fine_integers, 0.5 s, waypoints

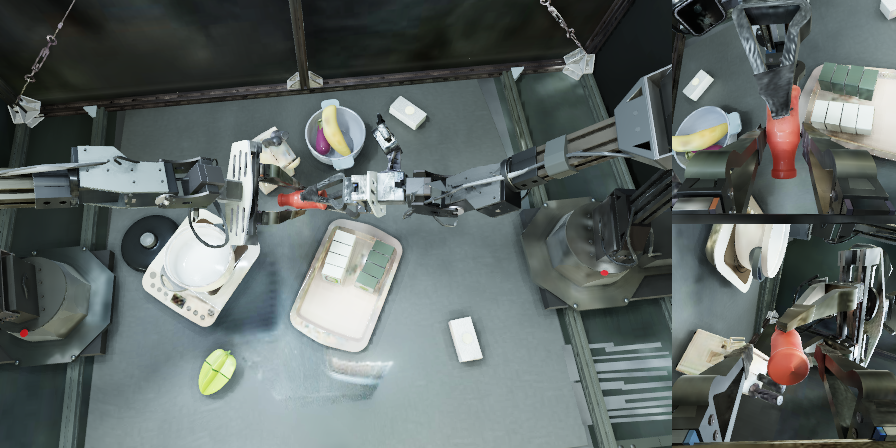R 92 0 163, 20 96 -21, -20 25 95, 53. L 95 25 164, 15 -70 -69, -94 12 -33, 27. Camera -224 -15 849, 37 -2 -93, -10 -100 -1
9229,-22,16349,-580,22478,17637,5348,9461,2458,16360,15911,-20776,10038,2673

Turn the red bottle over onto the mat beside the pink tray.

9584,-4798,19262,-735,22502,16869,5368,9274,2350,16629,15823,-20771,10054,0
